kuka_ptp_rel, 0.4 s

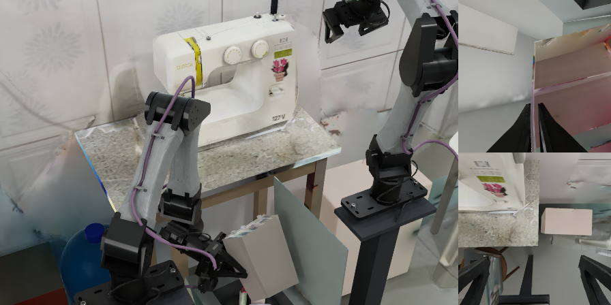R joints -14 74 90 -79 -6 -12, 272 -346 315, 47 0 -89, -1 -100 0, 90. L joints -46 145 45 -20 75 -74, 19 49 -53, -78 -58 -23, 63 -74 -25, 7. Camera -711 441 903, 71 -35 -61, -44 -90 0

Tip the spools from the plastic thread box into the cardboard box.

L: PTP_REL {A1 2.07, A2 -21.57, A3 -6.46, A4 -8.77, A5 -13.56, A6 10.64}
L: GRIP(0.0)
